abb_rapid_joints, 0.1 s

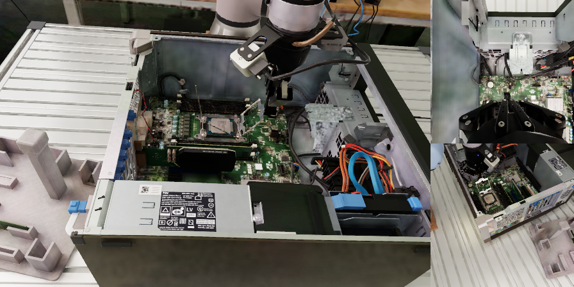R joints 73 -106 141 -126 -89 74, 334 43 82, 0 0 -100, 100 0 0, 1. Camera 810 -105 492, -67 7 -73, 2 100 8
MoveAbsJ [73.2,-106.0,141.0,-126.0,-88.7,73.6], vmax, fine, tool0;
g_MoveTo 0.8;

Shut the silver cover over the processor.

MoveAbsJ [70.6,-107.0,140.6,-124.5,-88.7,71.1], vmax, fine, tool0;
g_MoveTo 0.3;
